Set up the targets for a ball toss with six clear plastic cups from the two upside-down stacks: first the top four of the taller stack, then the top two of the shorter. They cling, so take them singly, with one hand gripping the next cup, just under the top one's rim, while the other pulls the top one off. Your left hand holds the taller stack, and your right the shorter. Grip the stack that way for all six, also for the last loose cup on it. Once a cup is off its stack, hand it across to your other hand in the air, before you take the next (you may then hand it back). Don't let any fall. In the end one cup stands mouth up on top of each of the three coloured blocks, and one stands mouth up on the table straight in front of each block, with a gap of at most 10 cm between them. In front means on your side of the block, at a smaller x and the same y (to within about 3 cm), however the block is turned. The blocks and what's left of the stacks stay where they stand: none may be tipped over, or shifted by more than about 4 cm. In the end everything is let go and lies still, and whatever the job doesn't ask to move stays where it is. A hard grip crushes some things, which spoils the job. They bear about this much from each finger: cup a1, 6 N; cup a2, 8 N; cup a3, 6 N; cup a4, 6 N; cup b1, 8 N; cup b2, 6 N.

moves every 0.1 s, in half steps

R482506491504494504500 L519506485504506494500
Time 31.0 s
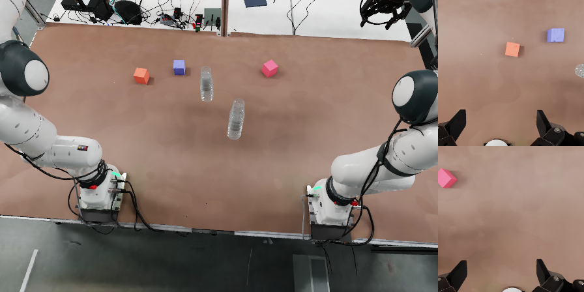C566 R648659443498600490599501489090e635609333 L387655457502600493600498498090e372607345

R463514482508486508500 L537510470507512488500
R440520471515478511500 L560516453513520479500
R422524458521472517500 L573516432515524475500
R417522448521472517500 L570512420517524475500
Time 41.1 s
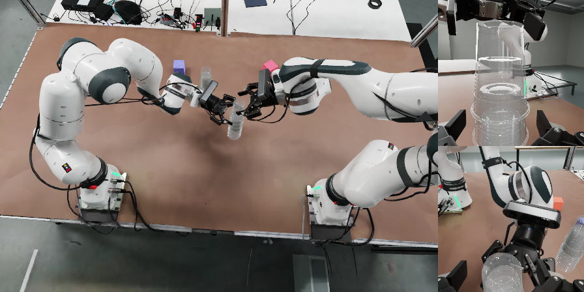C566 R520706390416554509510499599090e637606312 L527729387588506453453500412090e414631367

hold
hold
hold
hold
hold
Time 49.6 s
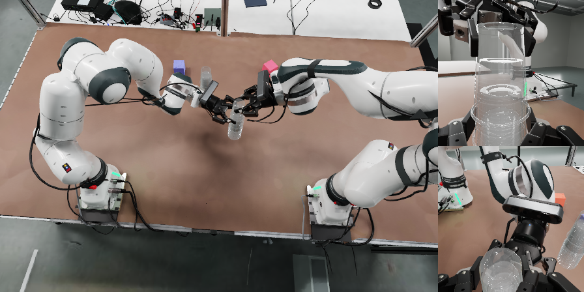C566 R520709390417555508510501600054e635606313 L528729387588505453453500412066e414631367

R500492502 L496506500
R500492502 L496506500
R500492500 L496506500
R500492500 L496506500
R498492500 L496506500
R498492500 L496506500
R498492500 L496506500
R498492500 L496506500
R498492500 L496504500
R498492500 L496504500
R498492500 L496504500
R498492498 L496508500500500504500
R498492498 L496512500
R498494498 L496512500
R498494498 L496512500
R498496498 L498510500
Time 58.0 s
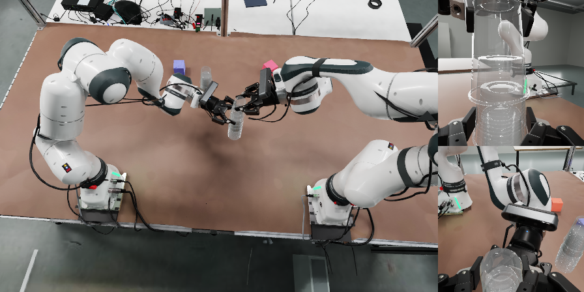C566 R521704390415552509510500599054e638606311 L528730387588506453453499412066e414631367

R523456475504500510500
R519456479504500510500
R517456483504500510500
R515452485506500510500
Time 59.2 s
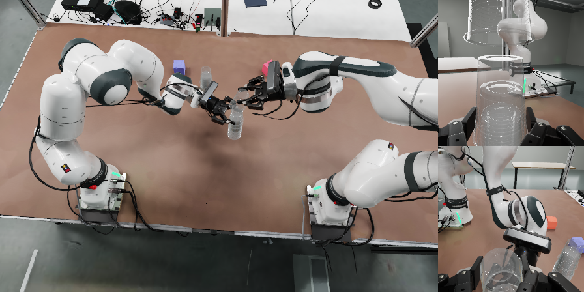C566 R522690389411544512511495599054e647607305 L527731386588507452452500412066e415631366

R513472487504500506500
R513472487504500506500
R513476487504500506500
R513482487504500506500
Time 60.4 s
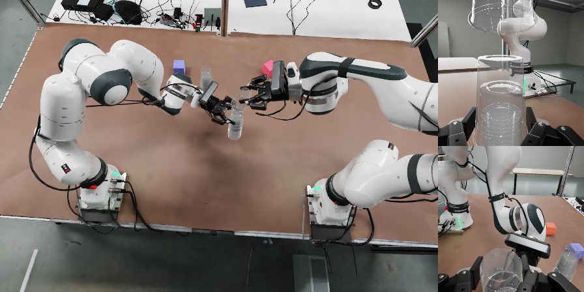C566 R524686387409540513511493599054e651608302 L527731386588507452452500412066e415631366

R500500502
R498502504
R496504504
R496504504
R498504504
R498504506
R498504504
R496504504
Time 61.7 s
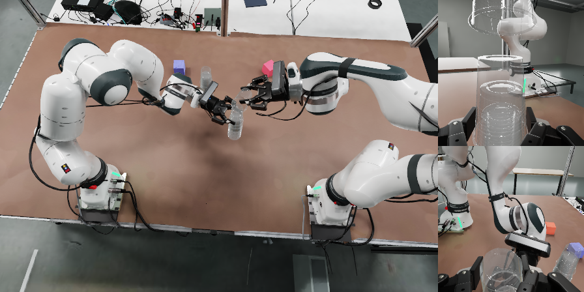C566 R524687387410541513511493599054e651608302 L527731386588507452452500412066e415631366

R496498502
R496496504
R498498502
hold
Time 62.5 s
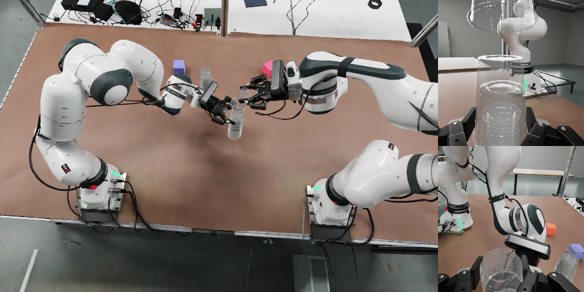C566 R523685388409539512510493599054e650608303 L527731386588507452452499412073e415632366

R465460528493482520500 L502498502498500498524
R452468542491474526500 L508486502498500496510
R450484551491472526500 L489476513
R451500557493474524500 L469468524
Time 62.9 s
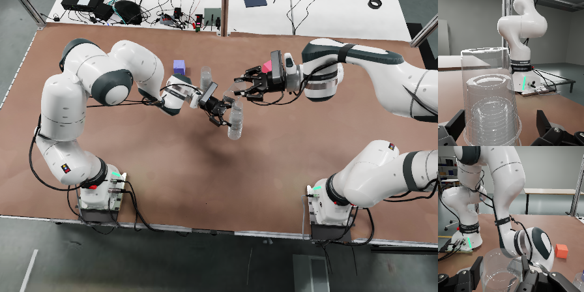C566 R516677391403525500499498600054e645607308 L526732387588508452452499412089e415632366

R464512540461492512500 L448452533498498496500
R475514523426506502500 L430436536498496496500
R486508507432510495500 L441436523
R494496496418514496500 L441414513498492494500
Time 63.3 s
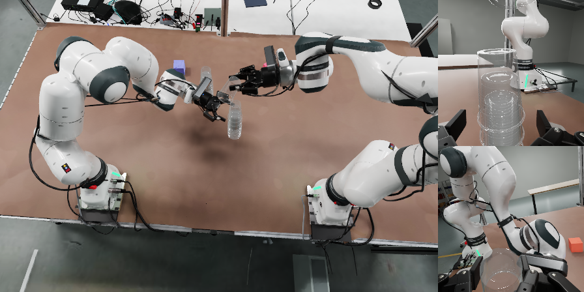C566 R513680397402521495500525597054e637606316 L519731393588509454454499411089e412630366

R500490492404518495500 L444394503500488494500
R501492490404518495500 L448388499500486494500
R503496490400520495500 L448376495500480494500
R503498490398520493500 L450370495500474496500
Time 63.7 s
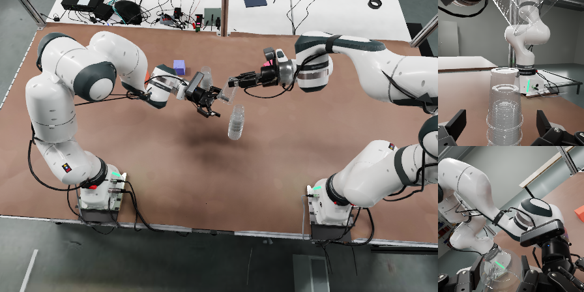C566 R512680397402521495511566574054e636606317 L512722394591509459458499409089e405622362

R503498490396520493500 L452366494500470496500
R503498490394520493500 L452360494498466494500
R503498488392520493500 L452360492498466494500
R503498488392520493500 L451362490498466494500
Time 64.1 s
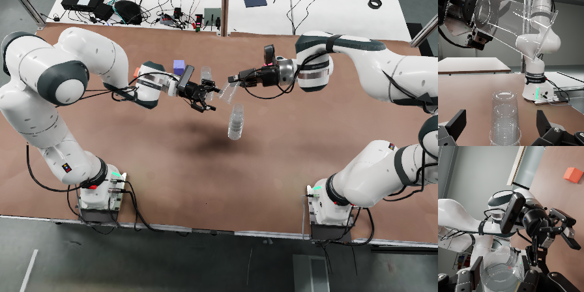C566 R513680397402521495519594528054e636606317 L506708395595509471471499404089e393613351

R501498486392520493500 L451364488500466494500
R501500486392520493500 L453364486500466494500
R501500486392520493500e502500496 L453366484500468494500
R501500486392520493500e502500494 L451366482500468494500
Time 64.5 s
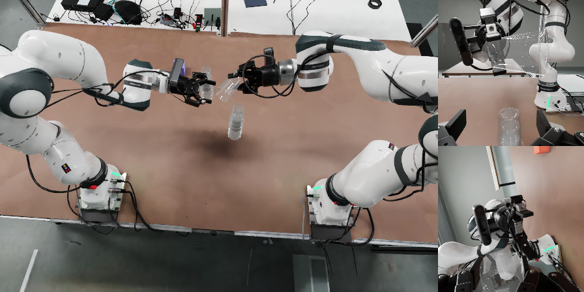C566 R513679397402521495522594474054e636606317 L501694396598510485485499401089e378606338

R501500488392520493500 L449366483500468492500
R501502490394520493500 L449370483500470492500
R501502490377524492500 L449372481500470492500
R501502490361528491500 L449376481500470492500
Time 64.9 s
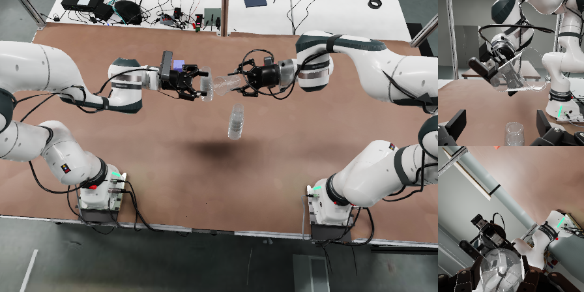C566 R513679397402521494518564425054e636606316 L495680396599511499499499400089e364605325

R501502490357530491500 L461402480500478492500
R501502490359528491500 L473428479502488492500
R501504490402520495500 L505454484500492492500
R501504490444512497500 L534472492500494492500
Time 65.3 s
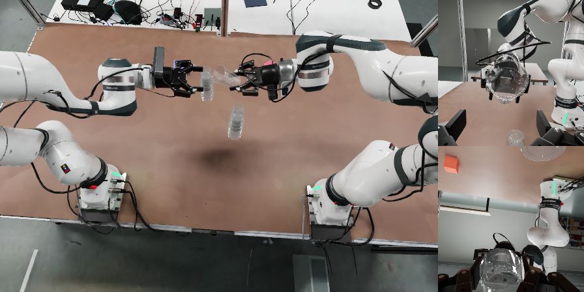C566 R512679397402521494508509401054e636606316 L492673394599510505505499400089e357606318

R501504490472506499500 L562478495500496494500
R503506490484502499500 L576482500502496496500
R503506488488500499500 L583484510504496496500
R503506488490500499500 L579488514506496496500
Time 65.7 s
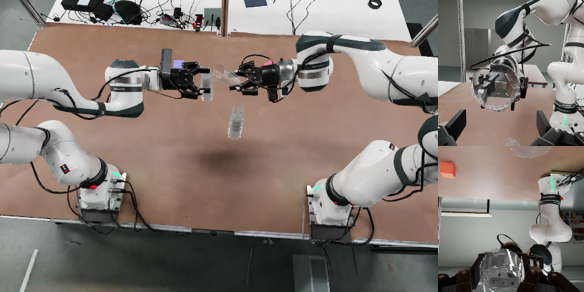C566 R512679397402520494506502400054e636606316 L499672393599509504505497400089e361605320

R503504488492500498500 L561488515506496496500
R503502490 L551486515506496496500
R502498492 L545482512506496496500
R502496494 L541478510506496496500
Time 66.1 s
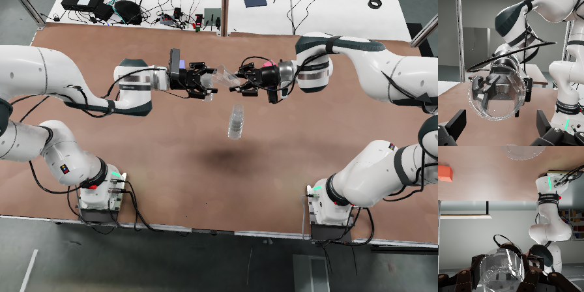C566 R512680396402521494506499400054e636606317 L505674394599510504504497400089e366605324

R504496496 L538476508506496496500
R504496496 L536476508506494494500
R504496498 L536478508506494494500
R504496498 L536480506506496494500
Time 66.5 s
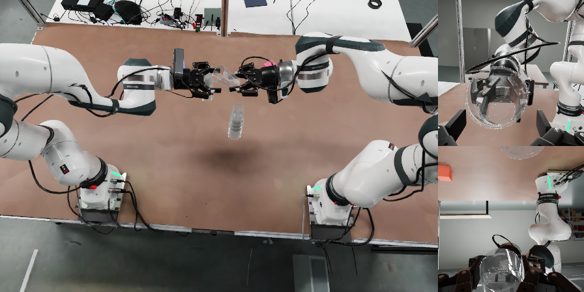C566 R512680396402520494506499400054e636606317 L508674394599509504505498400089e368605325

R504498498 L532480506506496496500
R504500498 L526478507506496496500
R504502498 L522476507506496496500
L518476505504496494500
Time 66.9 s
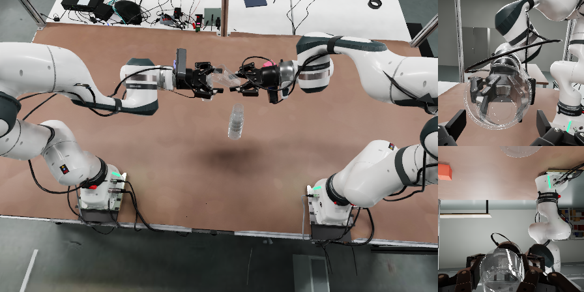C566 R513679395402520494506499400054e637606316 L510674394599510504504498400089e370605326

L516476505504496494500
L516476503504496494500
L514480503504496496500
L508488504
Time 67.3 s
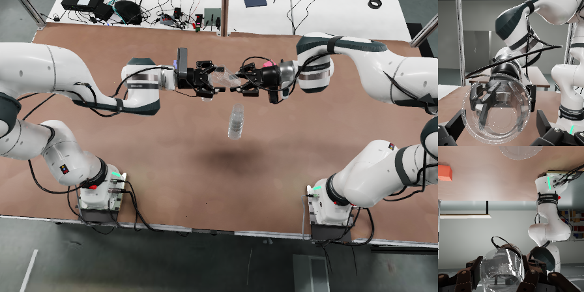C566 R513680395402521494507500400054e637606316 L512672394600508505505499400089e370605326

L504494506
L498498506
L496500506
L496502504
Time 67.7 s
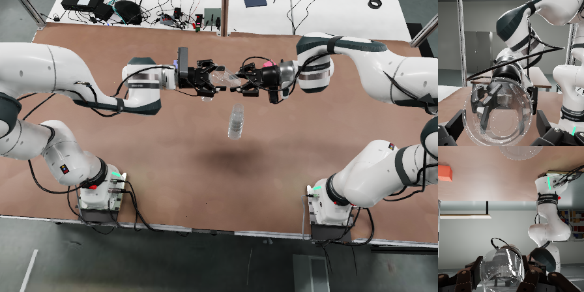C566 R513680395402521494507500400054e637606316 L512671395600507506506499400089e370605326

hold
hold
hold
hold
L500500498500500500475
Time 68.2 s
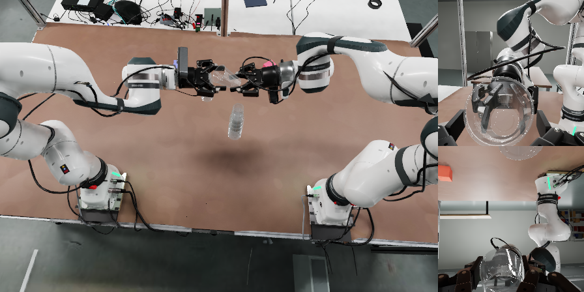C566 R513680395402521494507499400054e637606316 L512671395600508506506499400089e370605326

L500500498500500500475
L500500498500500500475
L498500500500500500492
hold
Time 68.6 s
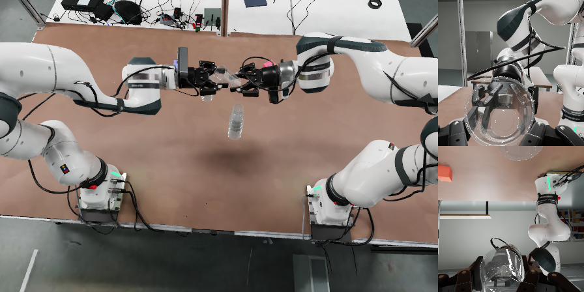C566 R513680395402521493507500400054e637606316 L512671395600508506507499400064e370605326

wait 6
L494494498
L488490499
L482484497
L476480497
R498498500500500500536 L458476496
R498500500500500500536 L440474495
R516500499500500500535 L414484498500500504500
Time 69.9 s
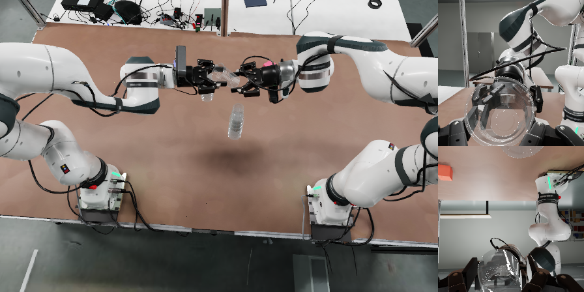C566 R513679395402521494506500400073e638606316 L510670397599507508508500400064e369605325

R534496500500500500522 L396496497498500506500
R554492501500500500510 L390514502495500510500
R568488501 L392528505493498512500
R578484498 L398538507493498512500
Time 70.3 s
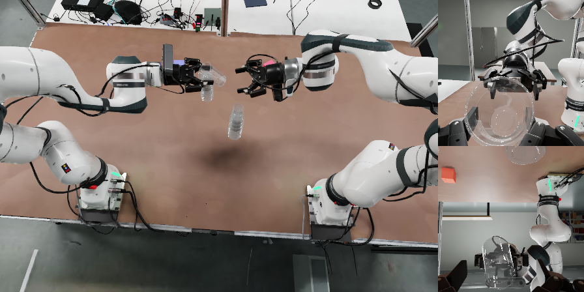C566 R518678397403522494506500400090e640606315 L497674400599512510510501401064e362605321

R564486491 L422530502493500510500
R557488487 L426532504493500510500
R551490485 L424534506493500512500
R551492487 L416540510493498512500
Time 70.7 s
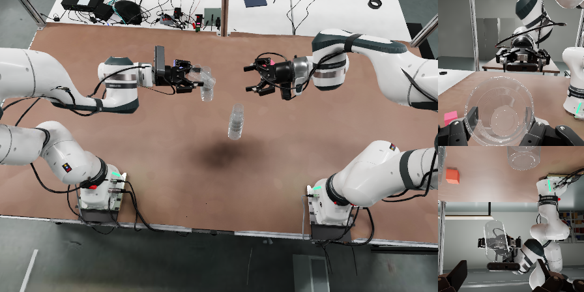C566 R525677398403522495505500400090e645607311 L487681404598518512512500401064e360606320

R543492488 L426530506493498510500
R531494488522492505500 L424530506493498510500
R521498487544486506500 L422532506491498510500
R513500487564482507500 L414536510491498512500
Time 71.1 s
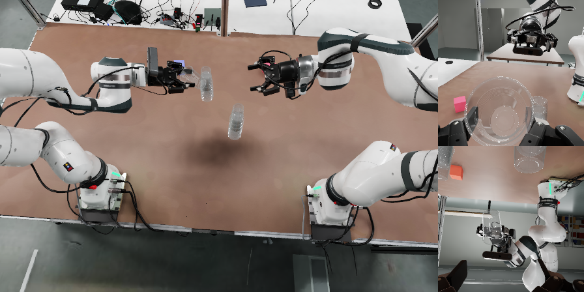C566 R528675398403522495508511401090e647607310 L478689408596524514515500401064e359606319

R513504489556484507500 L428528504493498510500
R514504491566482507500 L428528504493498510500e478506469
R514504491579480508500 L426532504493498510500
R512502491590478507500 L418538508493496512500
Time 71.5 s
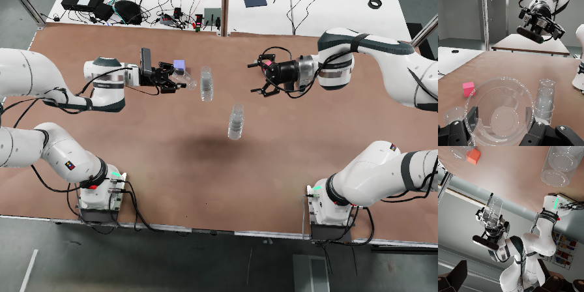C566 R528675397403522494515545412090e647607310 L468696412594531517518499402064e359606319

R512502491574482506500 L432528501493498510500
R512502491574482506500 L432530501490498508500
R512502491582480508500 L430532506491498510500
R512502491592478507500 L422540510491498512500
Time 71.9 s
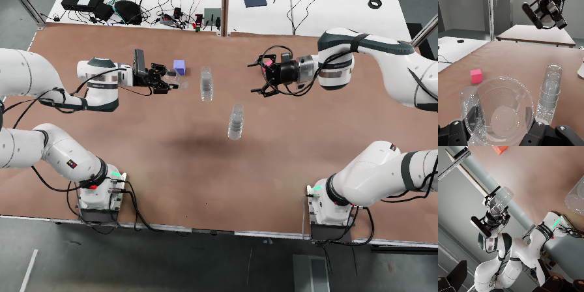C566 R528676398403522495521575438090e647607310 L458702416591537519521499402064e359606318

R512502491574480506500e493500488 L436532507493498510500
R512502491576480506500e491500488 L436538509491498510500
R512502491582480506500 L434544511491498510500
R510504492592478507500 L427554516491498514500
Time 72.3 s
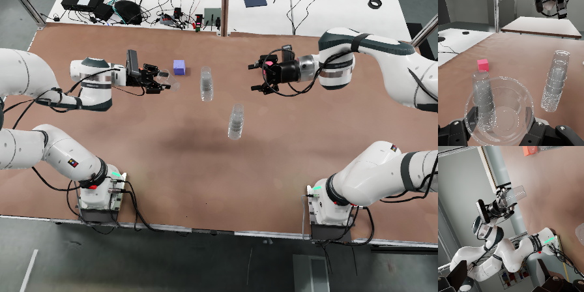C566 R529675398403522495523594474090e647607309 L449707419589541521523500403064e359606319

R508504492574480506500 L439550513491498512500
R507504490576480506500 L439554515489498513500
R508504492582480506500 L437558517489498515500
R508504492592478507500 L427562522489498515500
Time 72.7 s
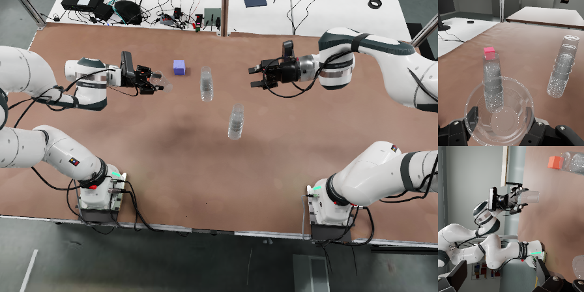C566 R529675398403522495521597515090e646607309 L440714422585547523526499403064e360606321

R508506492576482506500 L439552519491498512500
R508506492576482506500 L439552523493498512500
R508506492582480506500 L437554525493498514500
R508506492592478505500 L429560530493500516500
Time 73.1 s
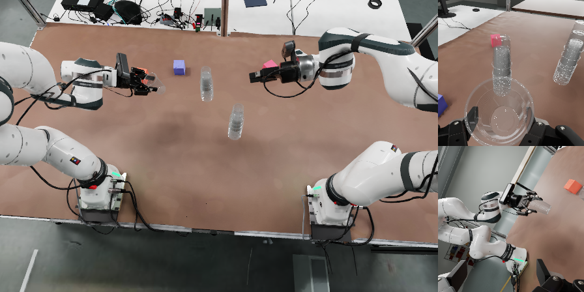C566 R529675398402521494515583554090e646607309 L430721425582552524530497405064e362605325

R508506492576482504500 L439552527495500514500
R508506492576482504500 L437554529495500514500
R508506492582480506500 L433558529495500516500
R510506494592478505500 L425562532495500518500
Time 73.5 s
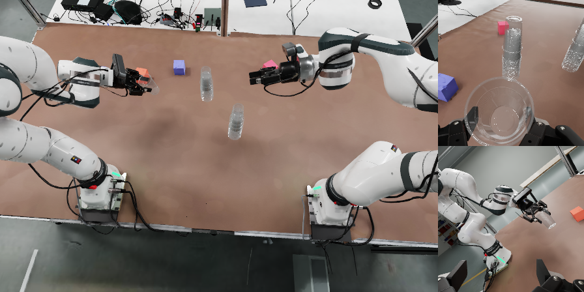C566 R529675398402521494507555583090e646607309 L421729429578557525533497405064e364605330

R510506494576482504500 L437554527495500516500
R510506494572484504500 L435554527495500514500
R508504494572484504500 L431558529495500516500
R508504494576484504500e489500485 L424564532495500518500
